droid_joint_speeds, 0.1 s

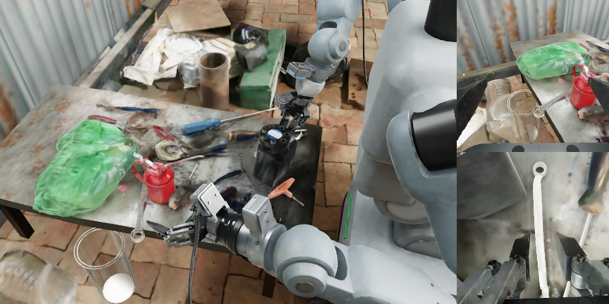R joints -119 -39 48 141 104 -14 28, 275 -135 41, 25 27 -93, 73 -69 -1, 25. L joints 98 -62 -73 -135 -37 35 27, 421 331 246, 93 -26 -26, -27 -96 -4, 101. Camera 169 717 859, 21 -66 -72, -95 -31 0

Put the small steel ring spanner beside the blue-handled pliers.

[0.00, 0.00, 0.00, -0.01, 0.00, -0.01, -0.01, 0.76, 0.00, 0.00, 0.00, 0.00, 0.00, 0.00, 0.00, 0.00]
